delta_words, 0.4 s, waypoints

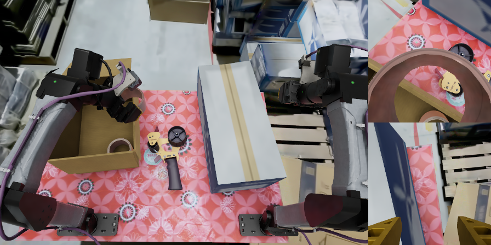R 353 578 370, 6 87 48, 99 0 -12, 47. L -153 605 355, 52 80 31, 60 -9 -79, 85. Camera 850, 2 90 43, 100 -2 0

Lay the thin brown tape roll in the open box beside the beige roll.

R right 0 close 1 L left 67 down 6 away 3 tipaway 1 cw 2 tipright 4 close 41
